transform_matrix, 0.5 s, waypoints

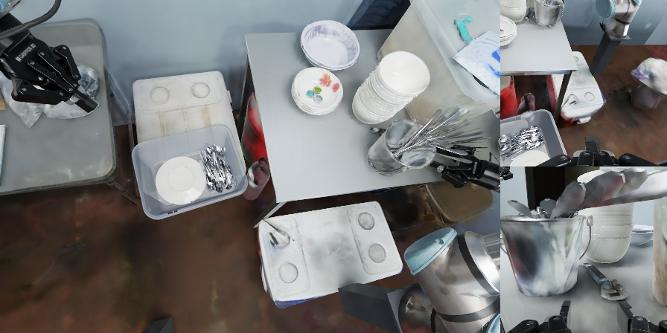R 407 -619 30, 66 71 -26, 73 -68 0, 53. L 561 264 284, -41 -53 -74, -90 33 26, 0. Camera 259 88 701, 31 -18 -93, -22 -97 11
right matrix: 0.181 0.732 0.656 0.407 0.192 -0.681 0.707 -0.619 0.965 -0.002 -0.264 0.030; gripper: 0.053
left matrix: -0.108 -0.904 -0.413 0.561 -0.779 0.335 -0.530 0.264 0.617 0.265 -0.741 0.284; gripper: 0.000

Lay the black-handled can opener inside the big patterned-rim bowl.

right matrix: 0.170 0.741 0.650 0.424 0.185 -0.671 0.718 -0.617 0.968 -0.002 -0.251 0.028; gripper: 0.030
left matrix: -0.107 -0.904 -0.413 0.561 -0.779 0.334 -0.530 0.264 0.617 0.265 -0.741 0.284
